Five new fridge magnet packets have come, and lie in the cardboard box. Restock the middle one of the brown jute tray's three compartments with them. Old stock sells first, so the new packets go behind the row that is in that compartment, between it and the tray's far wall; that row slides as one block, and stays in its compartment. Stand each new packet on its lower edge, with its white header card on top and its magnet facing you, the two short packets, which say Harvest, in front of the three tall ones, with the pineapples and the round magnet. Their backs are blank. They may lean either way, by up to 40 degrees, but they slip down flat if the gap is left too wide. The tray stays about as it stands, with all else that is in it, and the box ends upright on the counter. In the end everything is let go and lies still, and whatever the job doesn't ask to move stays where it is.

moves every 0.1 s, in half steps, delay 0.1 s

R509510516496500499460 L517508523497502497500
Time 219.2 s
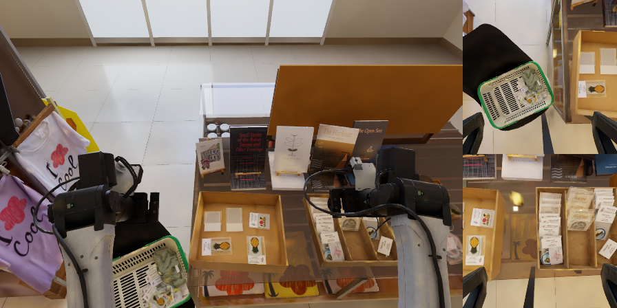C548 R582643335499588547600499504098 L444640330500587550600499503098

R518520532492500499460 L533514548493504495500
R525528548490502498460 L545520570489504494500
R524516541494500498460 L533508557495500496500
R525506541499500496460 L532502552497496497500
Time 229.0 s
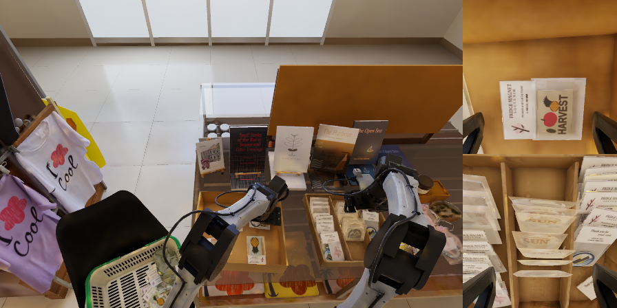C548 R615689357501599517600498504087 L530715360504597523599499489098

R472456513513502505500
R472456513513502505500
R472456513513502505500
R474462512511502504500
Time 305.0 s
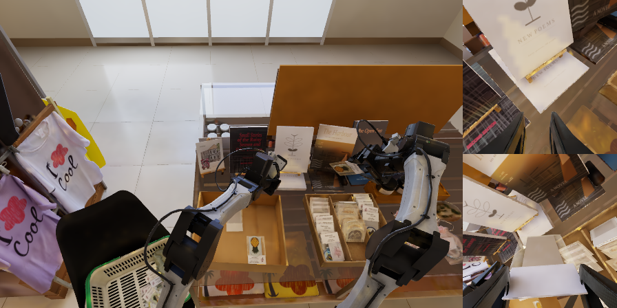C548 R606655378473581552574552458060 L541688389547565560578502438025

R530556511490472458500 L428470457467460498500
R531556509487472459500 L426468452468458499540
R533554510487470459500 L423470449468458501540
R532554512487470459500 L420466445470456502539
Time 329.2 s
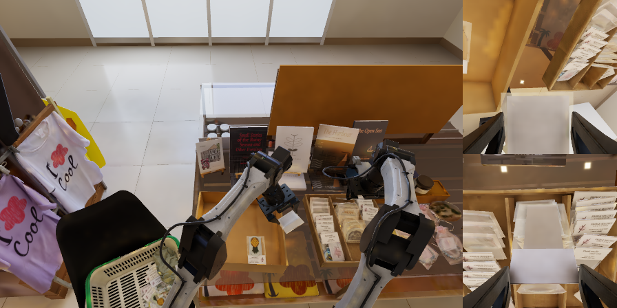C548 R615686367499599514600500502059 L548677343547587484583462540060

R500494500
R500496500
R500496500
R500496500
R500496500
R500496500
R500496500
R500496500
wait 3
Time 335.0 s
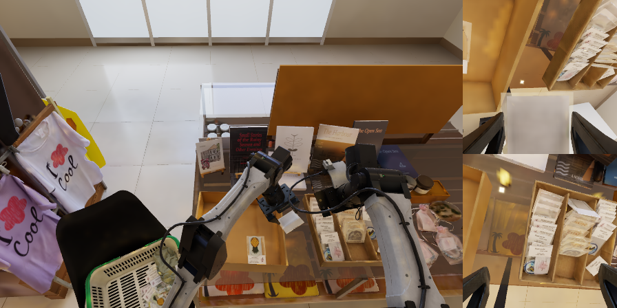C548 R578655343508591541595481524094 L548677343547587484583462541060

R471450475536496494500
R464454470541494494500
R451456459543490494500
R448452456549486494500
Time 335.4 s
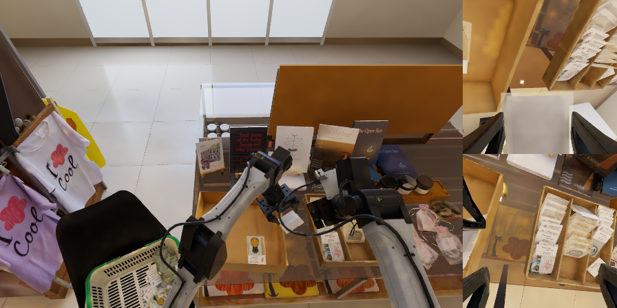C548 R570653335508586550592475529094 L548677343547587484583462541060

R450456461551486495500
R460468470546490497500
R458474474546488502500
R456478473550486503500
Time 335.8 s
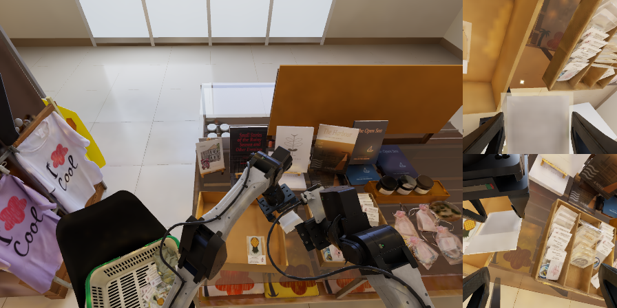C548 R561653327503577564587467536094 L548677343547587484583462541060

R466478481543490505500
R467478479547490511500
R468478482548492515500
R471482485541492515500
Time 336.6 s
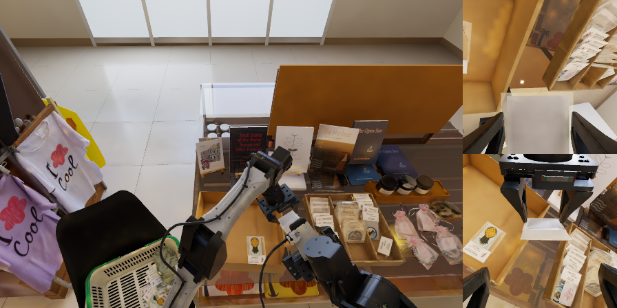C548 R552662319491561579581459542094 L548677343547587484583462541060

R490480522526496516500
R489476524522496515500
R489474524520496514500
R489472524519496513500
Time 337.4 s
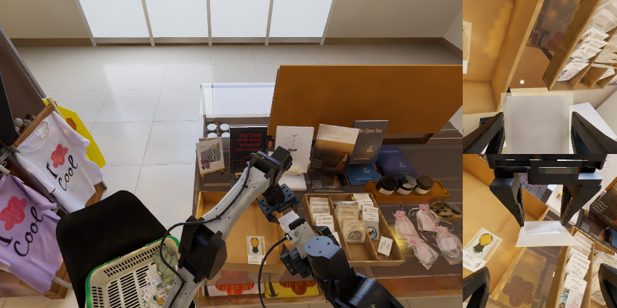C548 R552664322489558581583460539094 L548677343547587484583462541060

R488476517514494507500
R491474514514494507500
R491474512514496507500
R491474512514496507500
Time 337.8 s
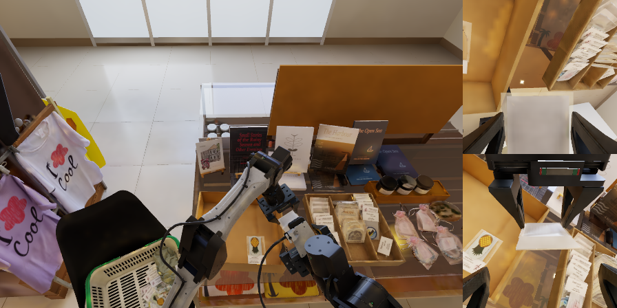C548 R551664323488557581583460540094 L548677343547587484583462541060

R491474512514496507500
R494476511512496507500
R495478507511498506500
R499484504509500505500
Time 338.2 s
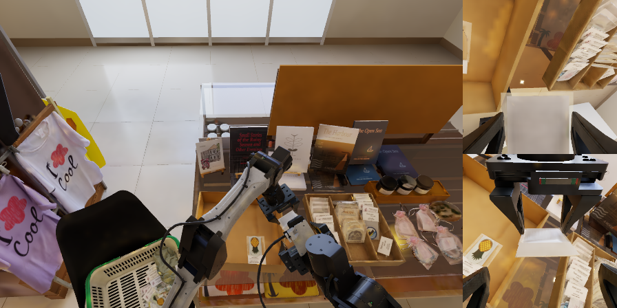C548 R550663324486554583583460540094 L548677343547587484583462541060

R497492501
hold
hold
hold
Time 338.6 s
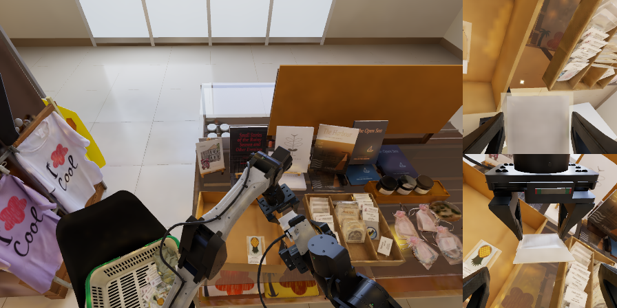C548 R550661325485551585583461538094 L548677343547587484583462541060

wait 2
R500510511494500498500
R499518521491498497500
R497528533491498497500
R492534540492496497500
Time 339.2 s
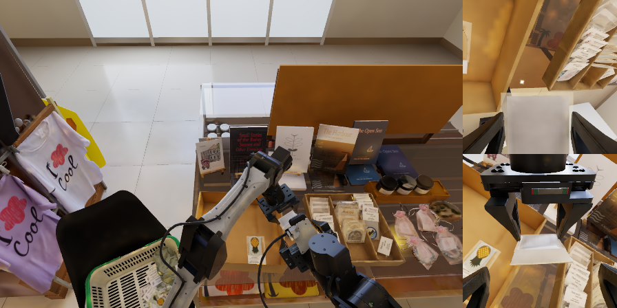C548 R551663327487553584584461538094 L548677343547587484583462541060

R488524528496494501500
R488512517499494502500
R488500509501494503494
R494500506499496502494
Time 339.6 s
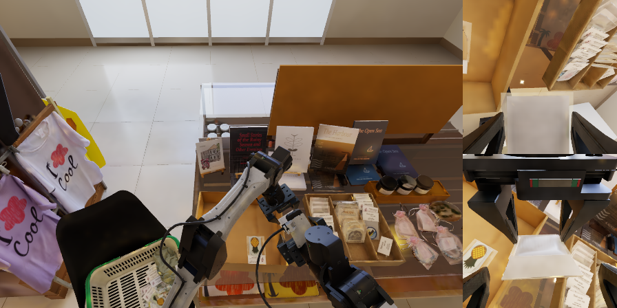C548 R550666330487554583583461539090 L548677343547587484583462541060

R494502504497496501489
R497504503497498501489
R497504503498498499489
R497502501500498500489
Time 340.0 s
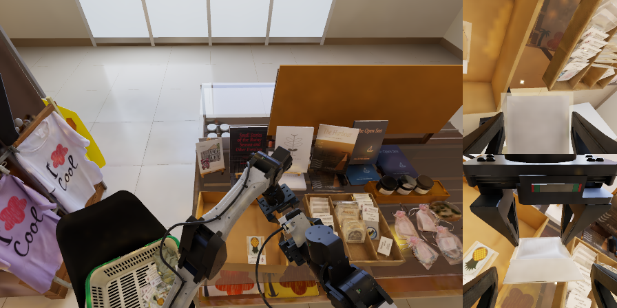C548 R550666330486555582583461540077 L548677343547587484583462541060

R499502502500500500489
R500500500500500500489
R502502501500500500489
R502502501498500499489
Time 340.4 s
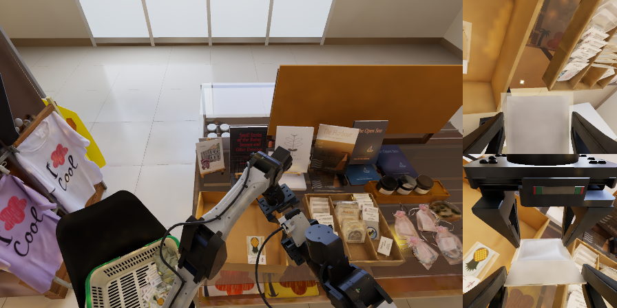C548 R550666330485554583583461540061 L548677343547587485583462541060

R501502498498500499489
R501502498498500499489
R501502498498500499494
R501502498500500500494
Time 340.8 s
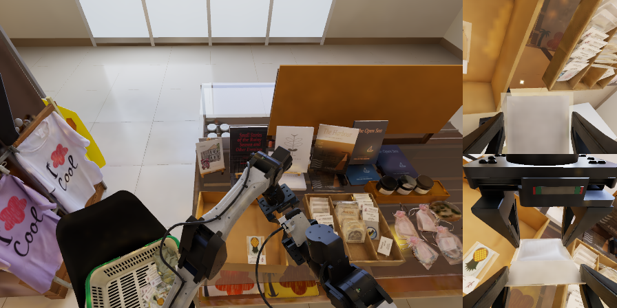C548 R550666330485554583583461541060 L548677343547587485583462541060

R501502498500500500494 L500500500500500500522
R501502498498500499504 L500500500500500500522
L500500500500500500514
hold
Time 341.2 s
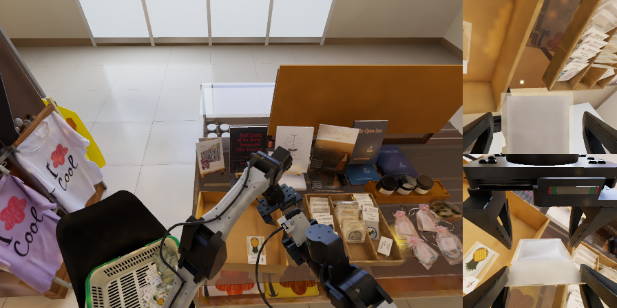C548 R550666331485555582583461541060 L548677343547587485583462541081

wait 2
R518492479496504499500 L493508519
R534484459491508497500 L489516536497500503500
R551474482481516495500 L480524537501504509500
R561458514474526495500 L464534527501506515500
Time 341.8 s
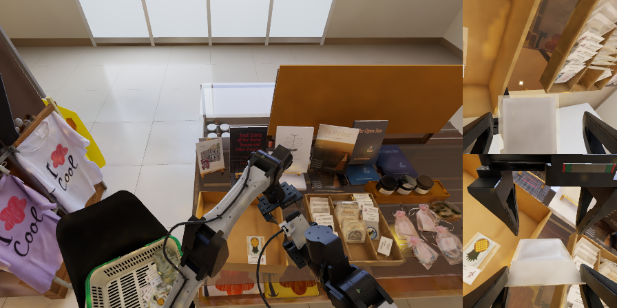C548 R553667327488560579582461542060 L549678348549586487582460540081

R566456541471530498500 L449534499503510522500
R559478549463526497500 L452524491508512524500
R539496527470516500500 L461518490508512520500
R537488526473512503500 L467496492514512514500
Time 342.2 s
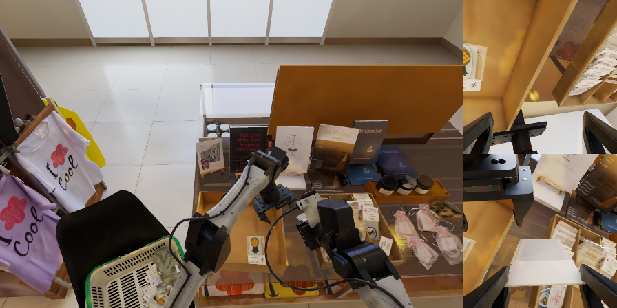C548 R565662337505572569589466530060 L543686347538591483588471538081

R543482528475512504500 L469484491519514513500
R546472536479514505500 L471480492519512511500
R549480541479514505500 L474476495522514510500
R548486537478512509500 L479480492524516511500
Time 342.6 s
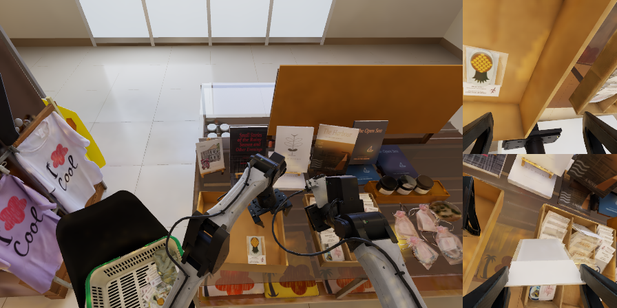C548 R572661344509580559592471525060 L539689346531594484591476534081

R554484543478512509500 L480482491524518511500
R556486546479512510500 L481484489524518511500
R554488543481510510500 L482484491524518511500
R551490540481508510500 L481482493524516511500
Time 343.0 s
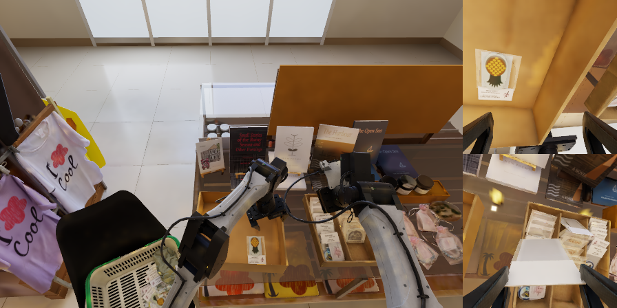C548 R583659353511586550596477518060 L536692343523596486595482526081

R551494540483506513500 L483480494524518511500
R553498541483506513500 L482480491524518511500
R547502534484504513500 L482478491524518511500
R547506534484504513500 L478476490526518511500
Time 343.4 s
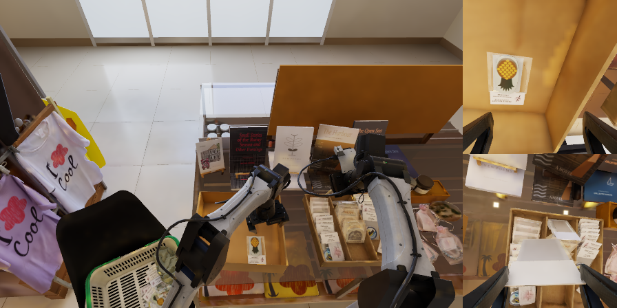C548 R594659363510589544598483512060 L533694340515598490597487518081

R547510534486504514500 L476474491528520512500
R540510530487504512500 L477474494524518511500
R542518530486504514500 L475482497526518511500
R544522531488504517500 L473494499527518514500
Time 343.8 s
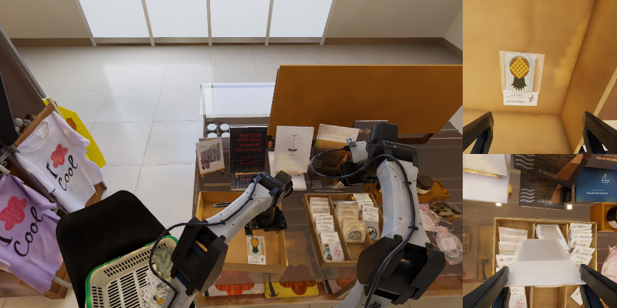C548 R604660371507591540599489507060 L530696337507600497599493509081

R536518524488502515500 L473496499523516513500
R540532519488504515500 L479494505524514509500
R538540518488504517500 L483494511524512504500
R525534513490502516500 L485488512522510504500
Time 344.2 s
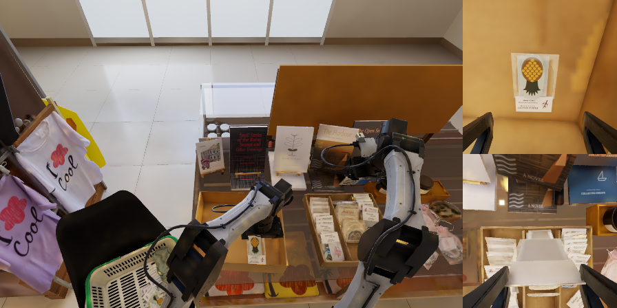C548 R612664376504592538600494503060 L527700335501600501600499504081

R516554504491500512500 L491502512519508501500
R500566494492498510500 L496514511517508500500
R494554494495496509500 L497510508515506499500
R496526499 L502506511513506498500
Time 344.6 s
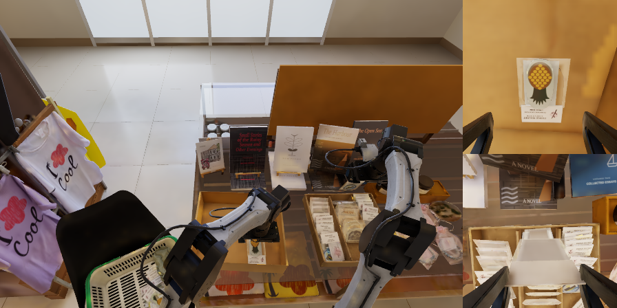C548 R614676376499595530600501502060 L525706335500600503600500502081

R500502506509498499500 L507502515514504497500
R499506502507498498500 L506510513513504498500
R497502497507498498500 L503518510511504500500
R499494497507498498500 L503520510510504502500
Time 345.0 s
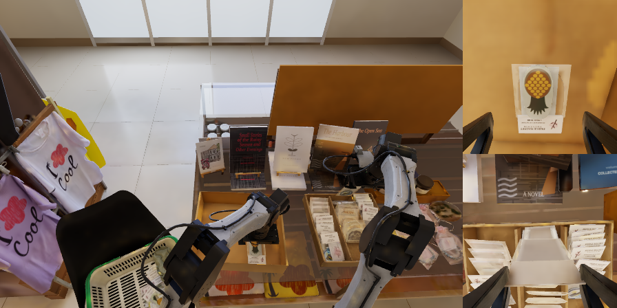C548 R614682376498596529600501502060 L526709336502600505600498502081

R499486497508498496500 L503520510508504501500
R499482497508498496500 L503520510508504503500
R499480496507498498500 L500516506505504504500
R498480495507498498500 L499520504505504504500
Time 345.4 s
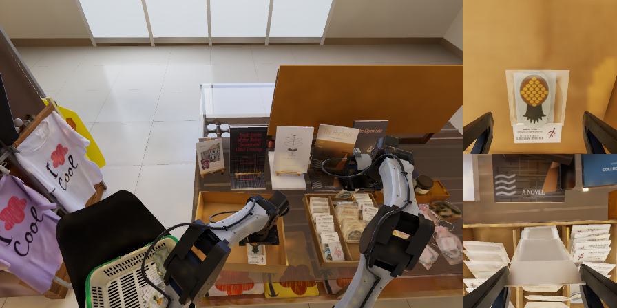C548 R614684376498596529600501502060 L527710337504600508600496501081

R498480495507498498500 L497524503504504506500
R498484493505498498500 L496530501502504507500
R498484493505498498500 L497530503502504507500
R498482493507498498500 L496526501502502507500
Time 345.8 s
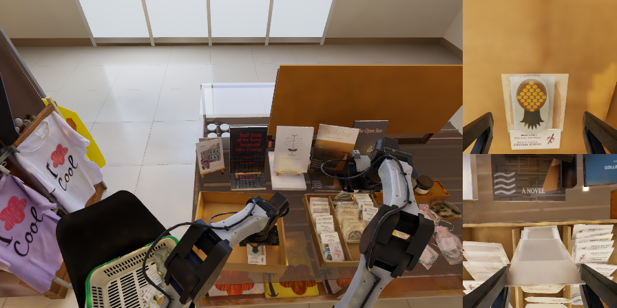C548 R614686376498596529600501502060 L527713337504600508600496501081

R498478493507498498500 L494520500502502505500
R499472496507498498500 L494514500504502506500
R499470497508498496500 L496510501504502506500
R499470497507498498500 L495508502504504506500
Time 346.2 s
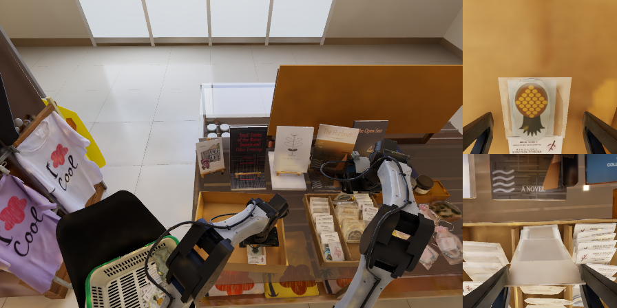C548 R614687376498596529600501502060 L527714337504600508600496501081

R499470497507498498500 L495506502502502505500
R498474495505498498500 L493506502502502505500
R497482497 L494506500
R497494497 L496506499
